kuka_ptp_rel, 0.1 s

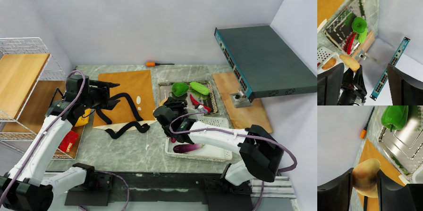R joints 57 87 51 -4 65 102, 326 -65 192, 94 -23 -26, -33 -36 -87, 32. L joints -12 62 61 -37 8 -95, 312 178 275, 75 -29 -59, 60 -5 80, 64. Camera -150 -24 888, 55 3 -84, 2 -100 -2

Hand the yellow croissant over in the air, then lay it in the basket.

R: PTP_REL {A1 -1.70, A2 -1.53, A3 0.63, A4 -5.81, A5 -4.34, A6 -4.87}
R: GRIP(8.5)
L: PTP_REL {A1 -0.20, A2 0.00, A3 -0.03, A4 0.04, A5 -0.12, A6 -0.10}
L: GRIP(64.4)
